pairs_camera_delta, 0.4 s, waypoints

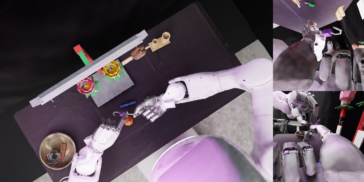R -8 102 858, -78 33 -54, 14 -74 -66, 10, tips -46 -84 191, -44 -103 192, -27 -77 97, -7 -80 91, 11 -88 81. L -63 117 828, 38 -60 71, 18 -70 -69, 34, tips -50 74 194, -49 117 195, -27 77 97, -6 80 92, 12 87 83. Camera 1045, 0 -8 -100

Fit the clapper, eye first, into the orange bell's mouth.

R: position x=+0 y=+0 z=+0 grip=-10 thumb thumb_x=+0 thumb_y=+0 thumb_z=+0 middle middle_x=+0 middle_y=+0 middle_z=+0 ring ring_x=+0 ring_y=+0 ring_z=+0 | L: position x=-1 y=-16 z=+15 rotation rx=+0.1 ry=-0.5 rz=+0.1 grip=-1 thumb thumb_x=+0 thumb_y=+0 thumb_z=+0 index index_x=+0 index_y=+1 index_z=+0 ring ring_x=+0 ring_y=+0 ring_z=+0
